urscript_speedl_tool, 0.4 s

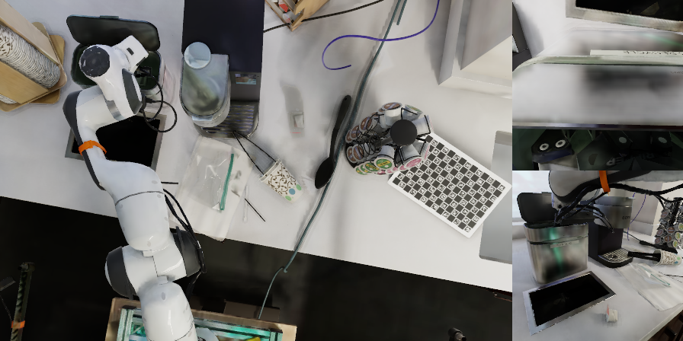R -347 1411 409, 2 97 22, -100 0 8, 60. Camera 1526, 1 100 9, 100 -1 0

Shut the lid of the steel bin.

speedl(in_tool([-0.003, -0.002, -0.102, -0.01, -0.08, 0.00]), a=5)
rq_move(81)
